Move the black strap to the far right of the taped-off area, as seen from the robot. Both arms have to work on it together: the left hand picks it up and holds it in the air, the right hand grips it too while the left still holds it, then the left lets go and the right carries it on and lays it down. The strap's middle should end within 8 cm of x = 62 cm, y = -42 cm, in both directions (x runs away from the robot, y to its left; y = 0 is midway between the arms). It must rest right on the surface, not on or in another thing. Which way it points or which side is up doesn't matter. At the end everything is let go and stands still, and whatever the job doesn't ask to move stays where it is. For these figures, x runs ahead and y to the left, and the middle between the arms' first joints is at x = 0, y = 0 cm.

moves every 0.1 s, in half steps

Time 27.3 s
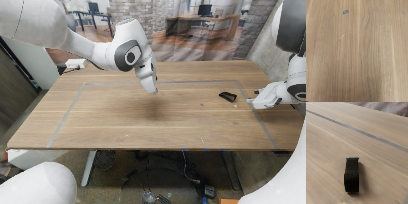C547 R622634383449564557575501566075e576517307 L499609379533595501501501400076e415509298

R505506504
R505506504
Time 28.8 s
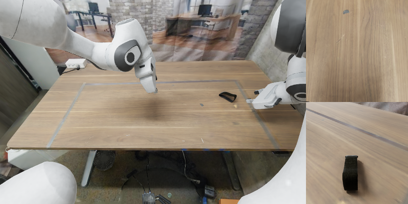C547 R622635383450565557575500566075e576518308 L499609379532595501500501400076e415509298

hold
hold
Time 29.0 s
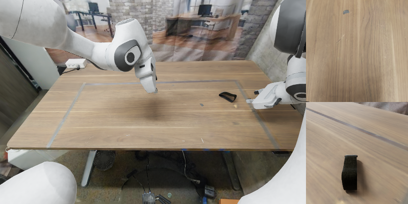C547 R622635383450565557575500566075e576518308 L499609379532595501500501400076e415509298

hold
hold
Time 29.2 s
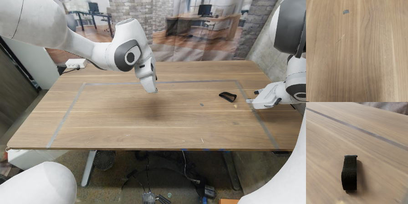C547 R622635383450565557575500566075e576518308 L499609379532595501500501400076e415509298

hold
hold
